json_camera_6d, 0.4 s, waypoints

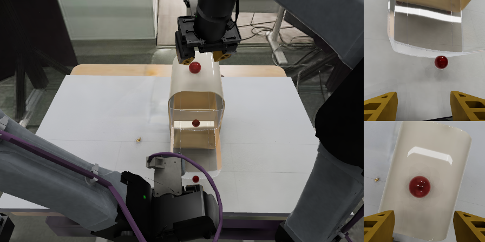R 41 -131 525, -8 35 93, 98 -15 14, 51. L 2 157 556, 25 -6 97, 96 -14 -26, 46. Camera 559, 0 -68 -73
{"right": {"position": [0.041, -0.131, 0.525], "rotation": [-0.192, -0.923, 0.333, 0.978, -0.152, 0.145], "gripper": 0.051}, "left": {"position": [0.002, 0.157, 0.556], "rotation": [-0.151, -0.988, -0.018, 0.955, -0.141, -0.259], "gripper": 0.046}}

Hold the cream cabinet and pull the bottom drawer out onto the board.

{"right": {"position": [0.036, -0.138, 0.526], "rotation": [-0.177, -0.933, 0.314, 0.981, -0.144, 0.127], "gripper": 0.051}, "left": {"position": [0.022, 0.147, 0.553], "rotation": [-0.211, -0.975, -0.065, 0.937, -0.183, -0.297], "gripper": 0.046}}
